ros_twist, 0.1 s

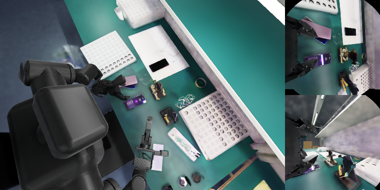R 295 -44 188, 60 80 0, 0 0 -100, 92. L 251 200 69, 56 -9 -82, -13 -99 2, 93. Camera 204 -114 926, 15 27 -95, 89 -46 1

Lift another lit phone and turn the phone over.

right_twist: {linear: {x: 0.000, y: 0.000, z: 0.000}, angular: {x: 0.00, y: 0.00, z: 0.00}}
right_gripper: {position: 0.092}
left_twist: {linear: {x: 0.018, y: 0.225, z: -0.040}, angular: {x: 0.05, y: -0.04, z: -0.17}}
left_gripper: {position: 0.094}
